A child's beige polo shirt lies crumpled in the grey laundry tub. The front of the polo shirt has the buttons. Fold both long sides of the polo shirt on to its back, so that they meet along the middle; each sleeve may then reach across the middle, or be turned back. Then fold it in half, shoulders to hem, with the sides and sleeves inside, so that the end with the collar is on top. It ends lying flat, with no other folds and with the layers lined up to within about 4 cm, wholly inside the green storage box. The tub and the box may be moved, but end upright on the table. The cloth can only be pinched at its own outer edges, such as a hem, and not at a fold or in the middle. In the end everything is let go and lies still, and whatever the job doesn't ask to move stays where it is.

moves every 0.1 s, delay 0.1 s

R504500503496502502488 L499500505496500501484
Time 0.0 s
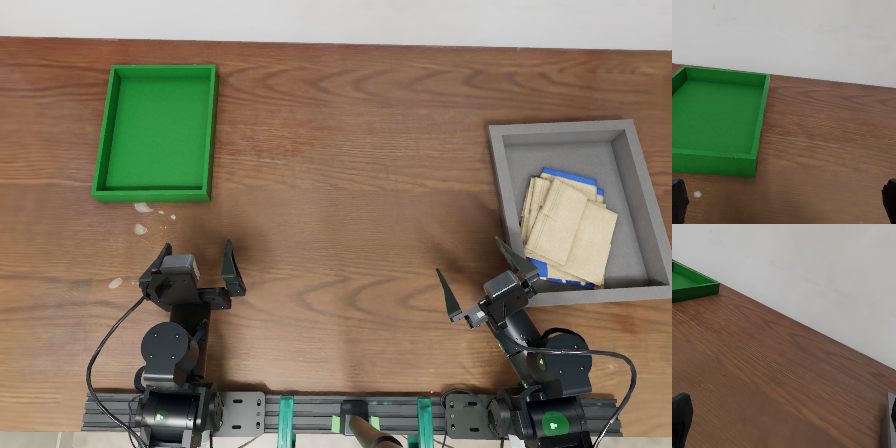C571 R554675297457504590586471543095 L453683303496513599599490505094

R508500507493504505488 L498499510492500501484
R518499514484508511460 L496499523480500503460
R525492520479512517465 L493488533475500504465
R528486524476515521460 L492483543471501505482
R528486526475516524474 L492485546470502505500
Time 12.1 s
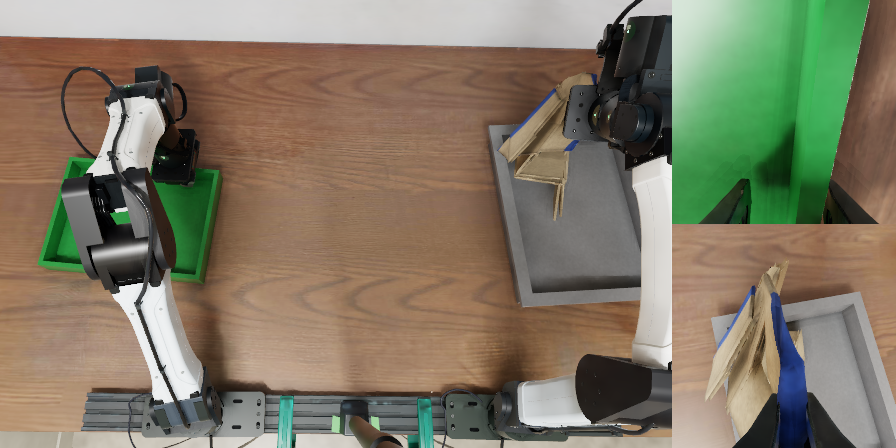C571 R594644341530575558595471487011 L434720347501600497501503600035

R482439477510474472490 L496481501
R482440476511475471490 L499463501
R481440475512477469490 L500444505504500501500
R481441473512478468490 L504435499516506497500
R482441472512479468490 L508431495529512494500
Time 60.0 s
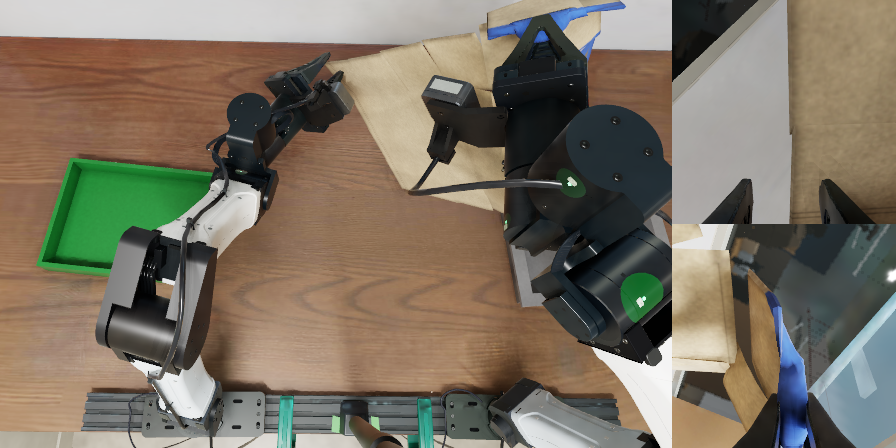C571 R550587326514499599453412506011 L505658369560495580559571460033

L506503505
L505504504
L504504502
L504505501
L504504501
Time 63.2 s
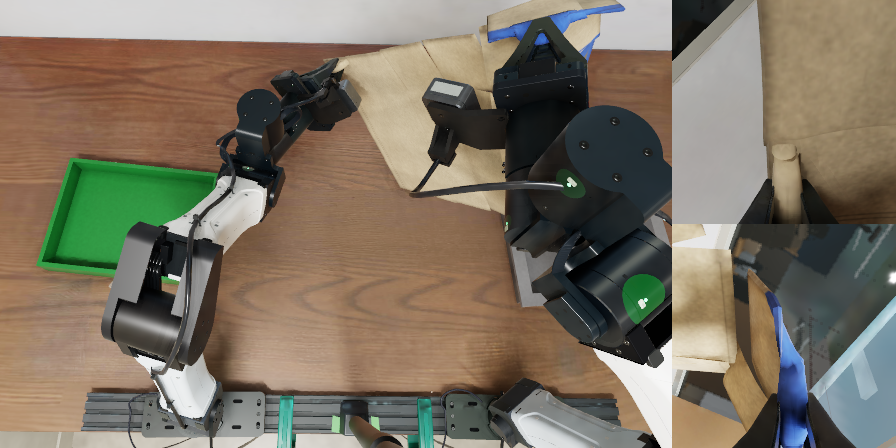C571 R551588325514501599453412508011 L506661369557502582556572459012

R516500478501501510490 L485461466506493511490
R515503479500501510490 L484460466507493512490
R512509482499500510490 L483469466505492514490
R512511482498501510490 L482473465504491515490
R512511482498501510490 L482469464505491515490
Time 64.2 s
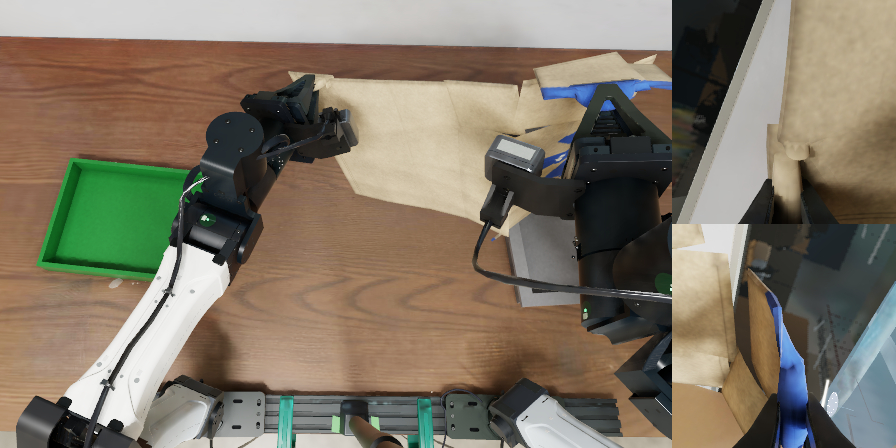C571 R563589309514504599472404507011 L497638345540513591534590472012

R508515487497502508490 L486464467505491512490
R507510490499502507490 L487459475508493508490
R507509490499502508490 L486456475509493508490
R506512489498502508490 L486462472506492510490
R506514487498502509490 L488461466506491511490
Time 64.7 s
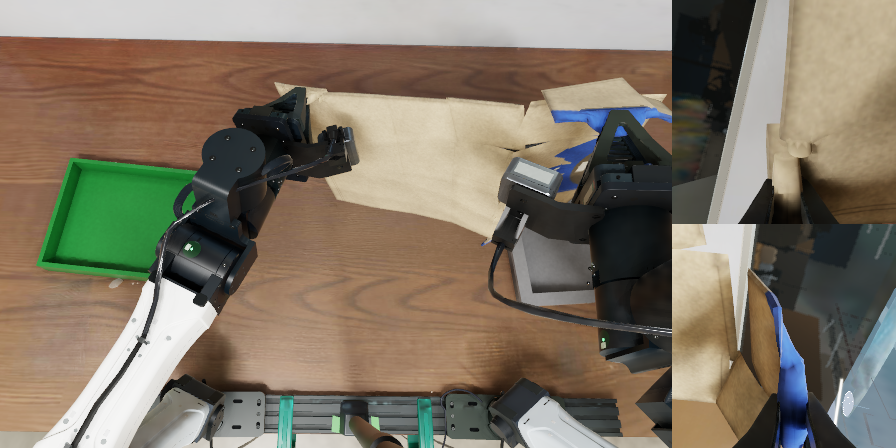C571 R565592304513507599479403510011 L495631335532519593520594474012

R505511491499502507490 L487462475507492507490
R505511490499503507490 L485461474507491507490
R504513490498502507490 L485465471505491510490
R505514488498503508490 L487461465506491511490
R505510491499503507490 L485464474507491507490
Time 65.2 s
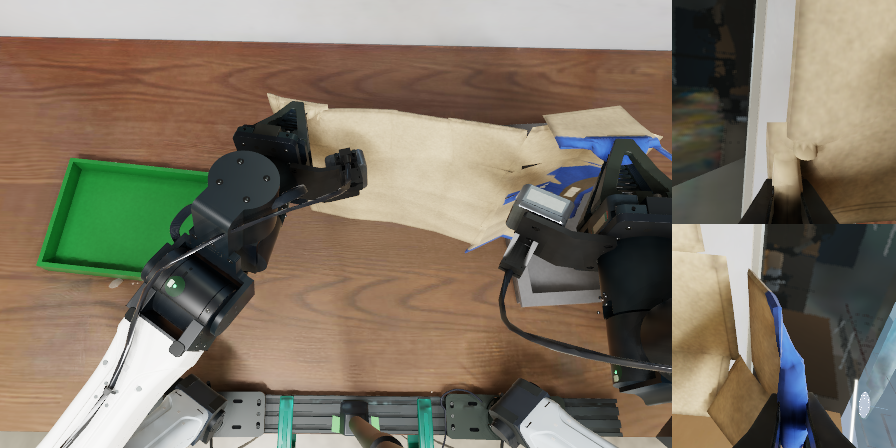C571 R567595298512509599487401510011 L494620323524520595507597478012

R504510491499504508490 L484464474507490507490
R503511489498504508490 L485467471505489510490
R503511487498504509490 L486464465505489511490
R505506491500505508490 L484469476506490507490
R507502489502506510490 L483472477506488508490
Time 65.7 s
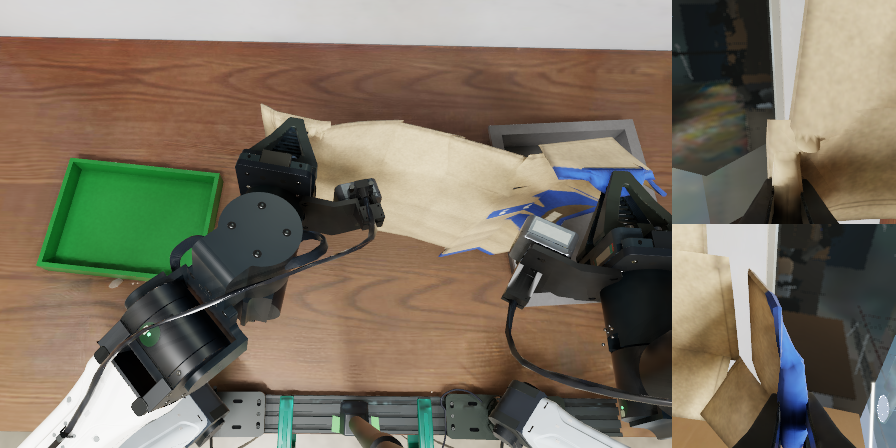C571 R567599293510513599493401513011 L494608312515516597495599484012

R507503485501505511490 L484475472504487512490
R506502486501505512490 L486475472504488511490
R504503489500507513490 L480485476502487506490
R499510492498507511490 L476498478499488504490
R493512496498507511490 L477506485497490498490
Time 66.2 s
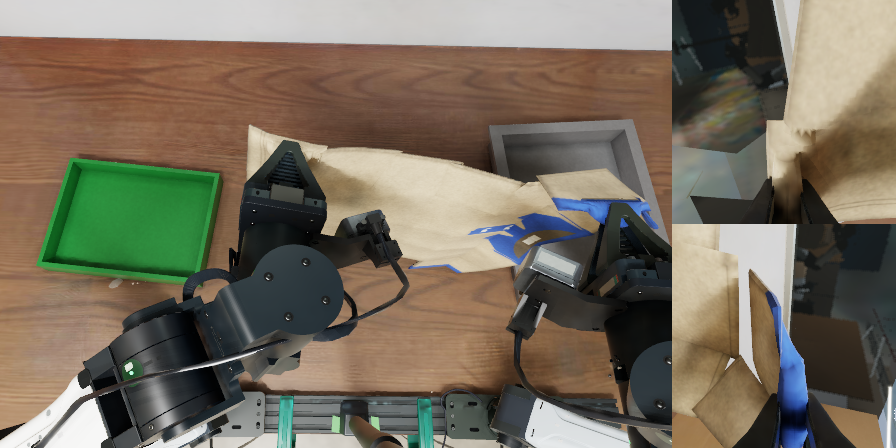C571 R568605287509521597493403522011 L492605301504520598476595482012

R491508500500506513490 L480507492498491493490
R494504501502506513490 L483507496499493491490
R498504500501504509490 L486507496499495492490
R498504500501503505490 L487509496499497494490
R497504501500502503490 L487510496499497495490
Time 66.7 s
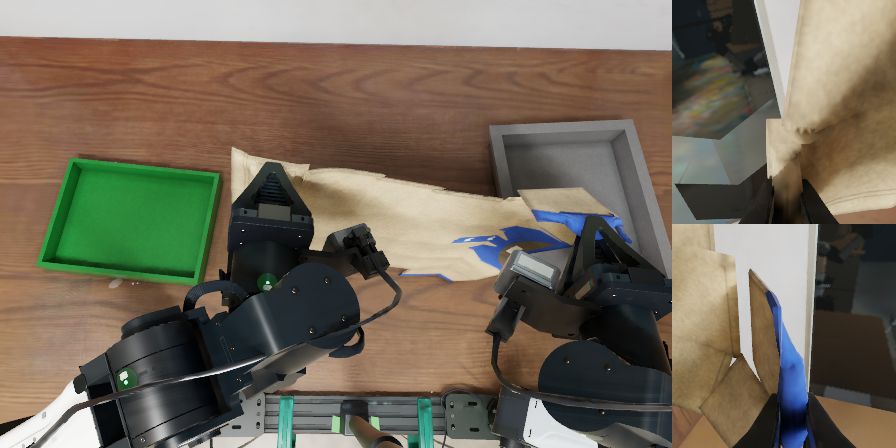C571 R565609286511525596503403525011 L489608299499523597481595477012

R495506501 L488511496498498496490
R495508501499501499490 L490511497498498497490
R494510501 L491513497497498498490
R493510501498500498490 L492512497497499498490
R494508501 L493510497498499497490
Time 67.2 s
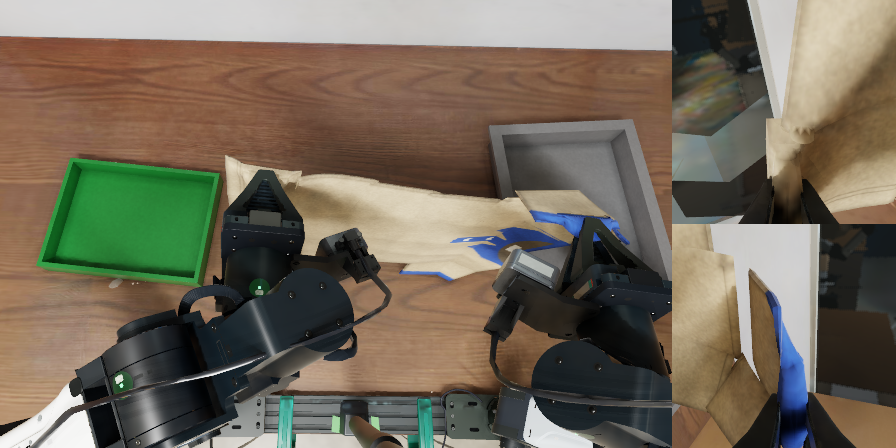C571 R565610286511526596506404526011 L487611298498525597482595475012

R495506501 L493507498499499497490
R496506501 L493506498
R496505501 L494505498
R496505501 L494505498
R497503501 L495504498
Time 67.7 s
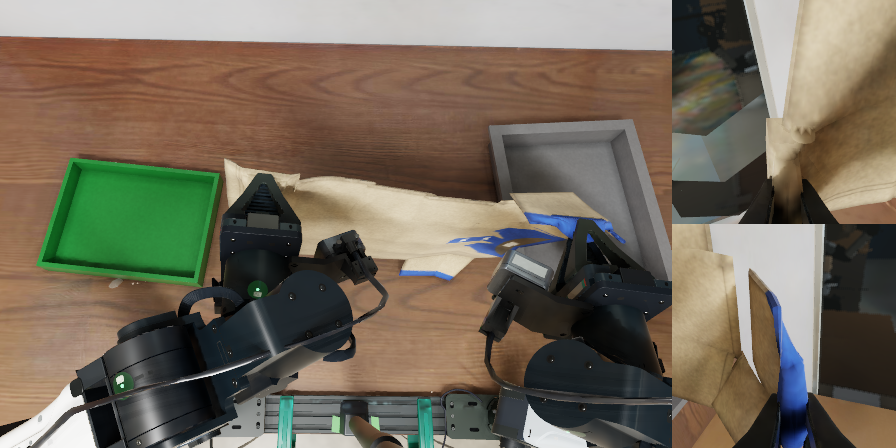C571 R564611287511528596505404527011 L486612298498525597484595475012

R498502500 L496503499
L498502500
hold
R501498501
R501498501
